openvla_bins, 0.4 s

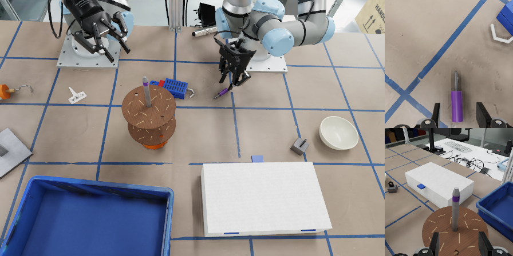R -196 -199 668, 58 80 16, -70 59 -40, 50. L 133 -172 983, -32 65 69, -63 -69 36, 45. Camera 813, 6 -50 -86

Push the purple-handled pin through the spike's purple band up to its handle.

139 143 131 128 128 128 144 128 128 128 128 128 128 131
